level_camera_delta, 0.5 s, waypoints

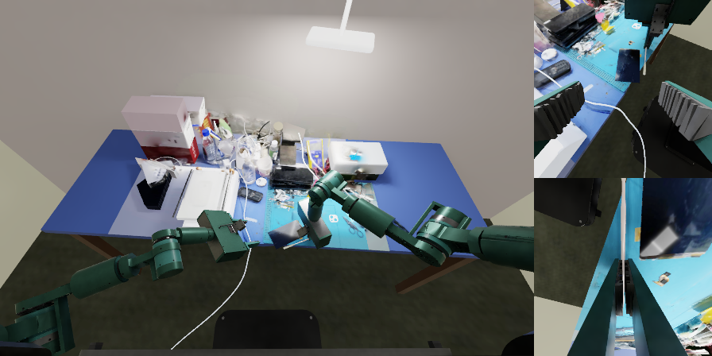R 167 830 367, 10 99 4, -37 0 93, 3. L -61 719 328, 61 71 36, 51 0 -86, 80. Base. Camera 857, 0 79 62, 100 0 0

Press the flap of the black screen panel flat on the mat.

R500500500500500500512 L500500500500500500499 B500500500
